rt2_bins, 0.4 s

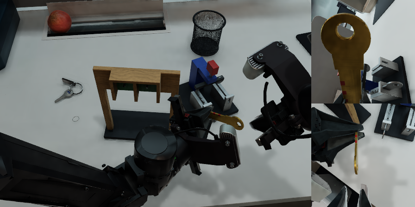R 215 -164 212, 38 35 -86, 56 -82 -8, 18. L 288 -101 138, 72 -68 -13, -39 -24 -89, 16. Camera -34 28 611, 60 -5 -80, -8 -100 0

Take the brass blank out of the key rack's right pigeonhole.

0 128 128 128 128 128 128 204 130 125 129 142 122 117 255
